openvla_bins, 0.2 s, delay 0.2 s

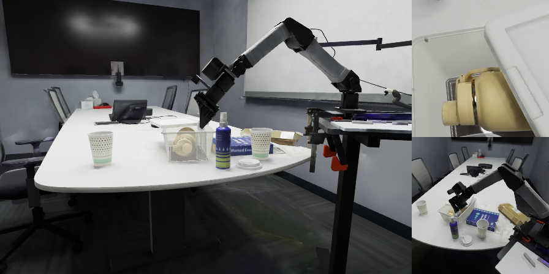R -9 -48 1001, -67 72 18, 5 -19 98, 56. Camera 265, 0 -98 -18

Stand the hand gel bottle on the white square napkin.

128 128 128 128 128 128 190
